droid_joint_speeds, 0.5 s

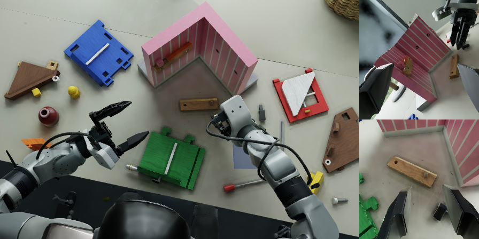R joints -43 -56 48 -5 63 31 5, 343 -77 48, 56 56 -61, 69 -72 -2, 39. L joints -6 73 -36 -8 -1 -42 15, 260 99 143, 63 -77 9, -47 -47 -74, 82. Camera 77 -32 936, 25 5 -97, 20 -98 0

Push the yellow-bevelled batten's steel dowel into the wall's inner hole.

[0.00, 0.00, 0.00, 0.01, 0.00, -0.01, 0.02, 0.53, 0.00, -0.10, -0.32, 0.22, -0.56, -0.50, -0.46, 0.01]
